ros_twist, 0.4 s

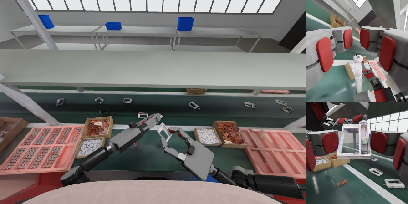R 349 -70 260, 60 78 16, 80 -60 -2, 33. L 420 -26 322, 68 -72 -13, -44 -54 72, 21. Base. Camera 80 2 801, 68 -1 -73, 0 -100 1

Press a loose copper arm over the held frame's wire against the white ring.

right_twist: {linear: {x: 0.000, y: 0.000, z: 0.000}, angular: {x: 0.00, y: 0.00, z: 0.00}}
right_gripper: {position: 0.024}
left_twist: {linear: {x: 0.000, y: 0.000, z: 0.000}, angular: {x: 0.00, y: 0.00, z: 0.00}}
left_gripper: {position: 0.020}
cmd_vel: {linear: {x: -0.028, y: -0.029}, angular: {z: -0.099}}
